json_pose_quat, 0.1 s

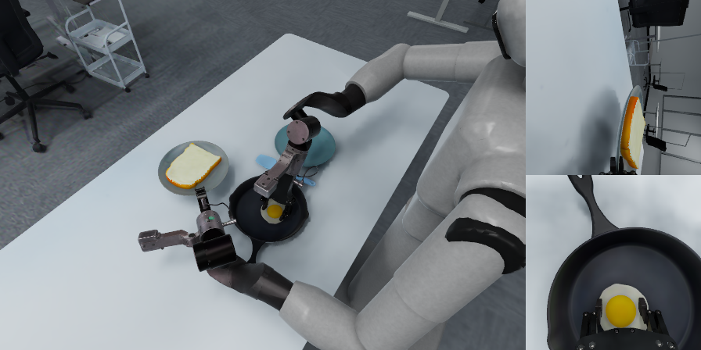R 364 156 23, 0 47 -88, 100 1 1, 53. L 544 255 75, 75 -51 -42, 34 -24 91, 3. Camera 127 537 788, 35 -48 -80, -81 -59 0
{"right": {"position": [0.364, 0.156, 0.023], "rotation": [0.170, -0.683, -0.689, -0.172], "gripper": 0.053}, "left": {"position": [0.544, 0.255, 0.075], "rotation": [0.478, 0.745, 0.392, 0.251], "gripper": 0.003}}

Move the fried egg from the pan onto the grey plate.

{"right": {"gripper": 0.046}, "left": {"gripper": 0.000}}
